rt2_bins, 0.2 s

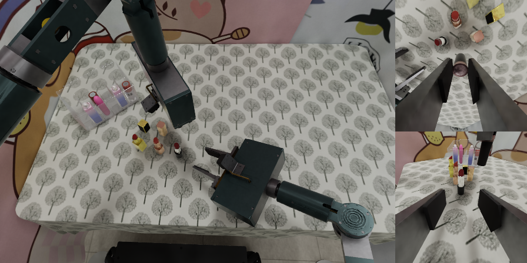R 405 -92 63, 45 79 -42, 87 -50 1, 45. L 494 -21 123, 3 -5 -100, 87 50 0, 20. Camera 237 -92 527, 47 4 -88, 4 -100 -2

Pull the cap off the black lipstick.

0 128 128 128 128 128 128 111 129 128 128 128 128 128 255
